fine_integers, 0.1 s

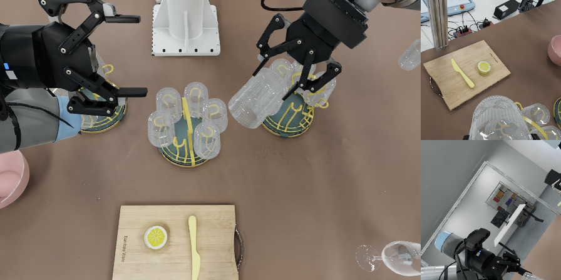R 595 -66 540, 1 100 -1, 57 -1 -82, 87. L 547 142 411, 27 -48 -83, -62 -75 24, 67. Camera 834 -16 815, -40 9 -91, 7 100 7
59536,-6559,53993,-15269,-4693,-4894,8743,54691,14244,41081,25523,-8199,5905,6715

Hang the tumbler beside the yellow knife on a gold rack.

59524,-6555,53984,-15272,-4691,-4886,8743,50352,22367,33124,28623,-4867,3356,2637
